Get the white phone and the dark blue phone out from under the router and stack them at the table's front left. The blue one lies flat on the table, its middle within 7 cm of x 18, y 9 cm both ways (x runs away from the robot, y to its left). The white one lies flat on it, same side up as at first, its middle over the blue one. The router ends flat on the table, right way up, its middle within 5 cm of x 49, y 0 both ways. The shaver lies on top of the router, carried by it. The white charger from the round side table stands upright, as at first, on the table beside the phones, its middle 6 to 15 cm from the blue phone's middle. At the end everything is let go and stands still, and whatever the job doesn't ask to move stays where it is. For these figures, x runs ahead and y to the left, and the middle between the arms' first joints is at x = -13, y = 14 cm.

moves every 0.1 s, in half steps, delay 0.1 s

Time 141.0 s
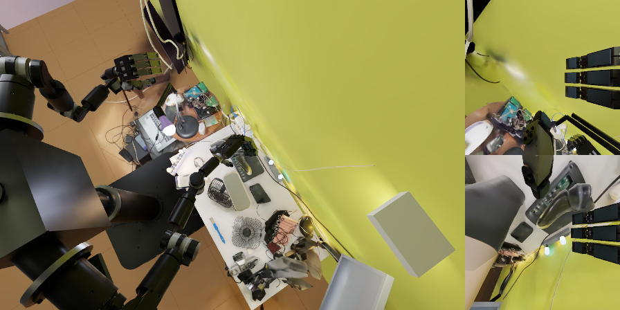C575 R502796320541568439411516458081e437732226 L400746418565563542554422532065e312745367

R504498498
hold
hold
R494490499503500502500
R486482496506500501500
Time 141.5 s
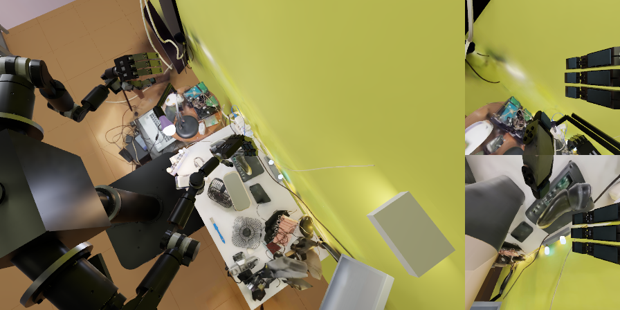C575 R502795320541568439411516458081e436732225 L400746418565563542554422532065e312745367

R484480495508500502500
R482480496507500504500
R483482497507500504500
R478494498507498504490
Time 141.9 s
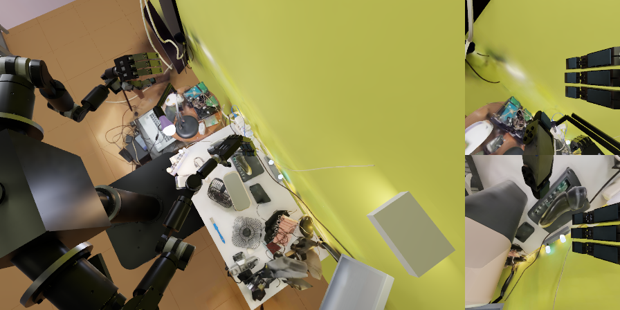C575 R499790319539572443410517459081e431734221 L400746418565563542554422532065e312745367

R473502498508498502490
R472502497506498501500
R474500496506496501500
R473502498507498504500
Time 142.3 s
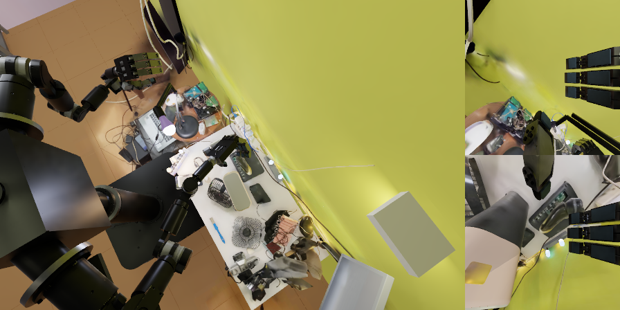C575 R493790319538576448411517459070e428736217 L400746418565563542554422532065e312745367

R474502496505498503500
R472502497506496501500
R472502497506496501500
R486502496
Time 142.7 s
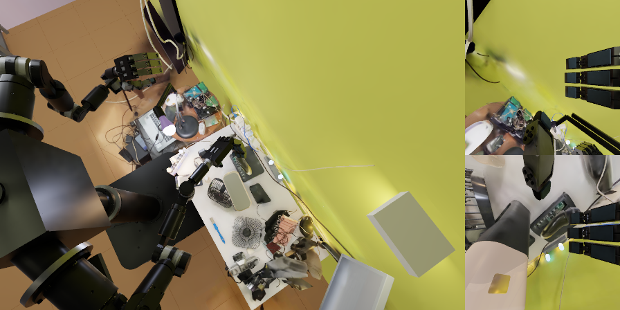C575 R487790319538580453411517457070e427738213 L400746418565563542554422532065e312745367

R487506499503500502486
R478508501504498505486
R475510499502496504500
R475512499505498503500
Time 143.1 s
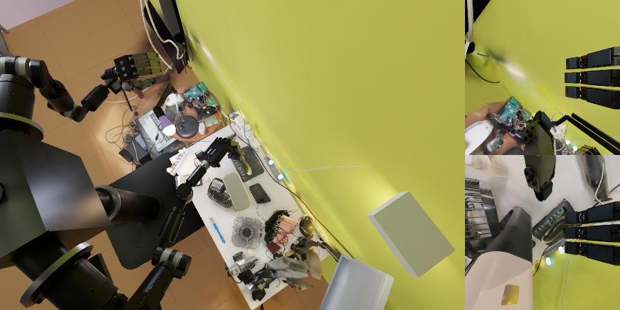C575 R483792319536581455411516457056e427739210 L400746418565563542554422532065e312745367

R477512500505498503500
R478510498503498502500
R475510499503498502500
R478510498503498502500
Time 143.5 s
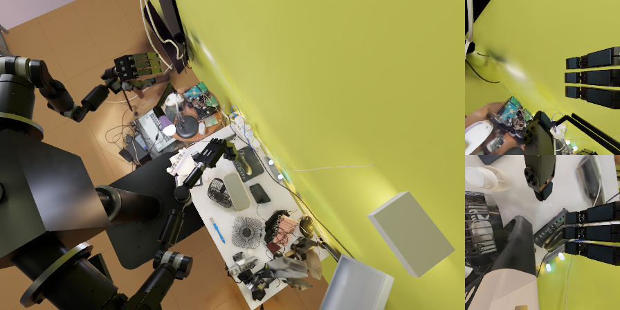C575 R478794319535584459412515456055e429741207 L400746418565563542554422533065e312745367

R487506499
R487508499501498503488
R478512501502496504488
R477514500
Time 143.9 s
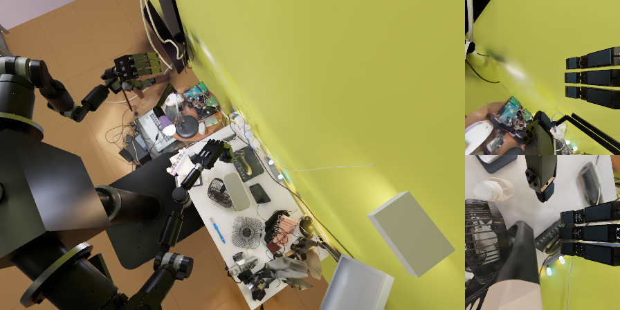C575 R474796319533586461412514455042e429741206 L400746418565563542554422533065e312745367

R479512499502498501500
R477514500503498502500
R477514500503498502500
R477512500502498504500
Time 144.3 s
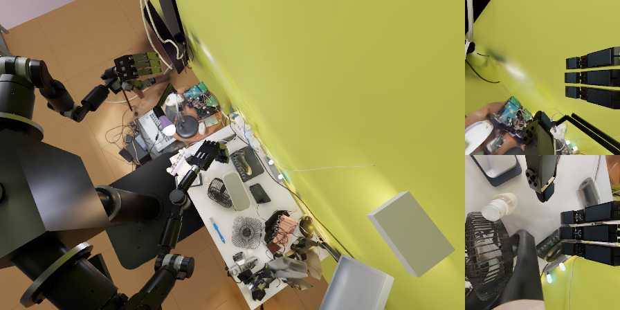C575 R468799319532587464412513453043e430742204 L400746418565563542554422533065e312745367

R478512501502498504500
R477514500503498502495
R477512500503496502495
R478512501502496504500
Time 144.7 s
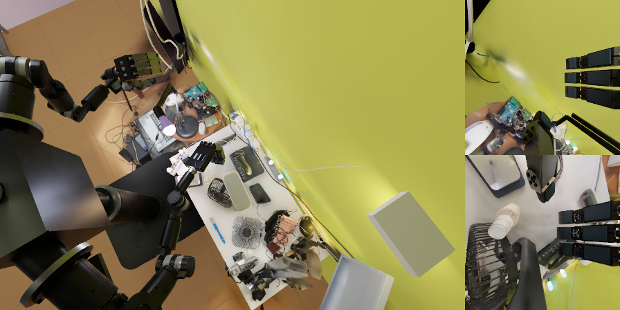C575 R462802319530589467413511452037e431742203 L400746418565563542554422533065e312745367

R478512501
R477512500502498504500
R476512501504498505500
R477514500503498502500
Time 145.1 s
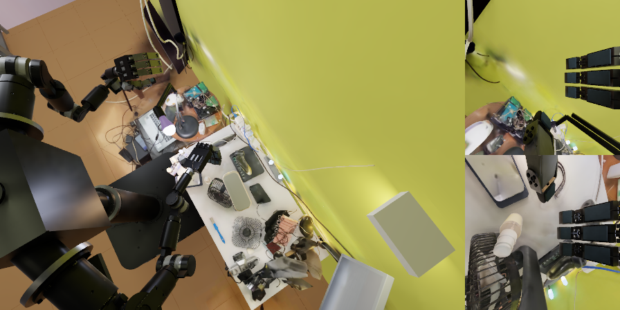C575 R457805319528591468413509451037e432743202 L400746418565563542554422533065e312745367

R479512499503498502500
R479510499502498504500
R480510502502498504500
R483510501
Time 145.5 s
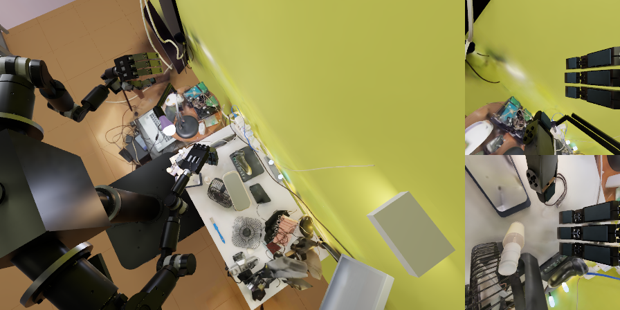C575 R452808319525592471414508450037e432743202 L400746418565563542554422533065e312745367

R486508501502498501500
R486506501
R488506500501498503500
R487506502
